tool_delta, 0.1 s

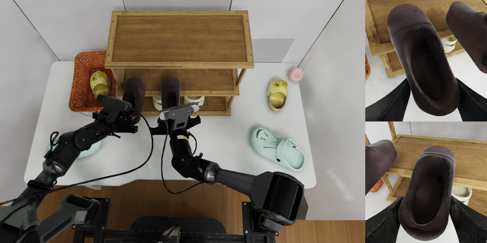R -48 771 342, -24 45 86, 97 3 26, 57. L -191 771 331, 43 68 59, 89 -21 -40, 57. Camera 1021, -1 93 37, 100 1 0

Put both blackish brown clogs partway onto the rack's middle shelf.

R514499539505500499462 L529481527501502499461
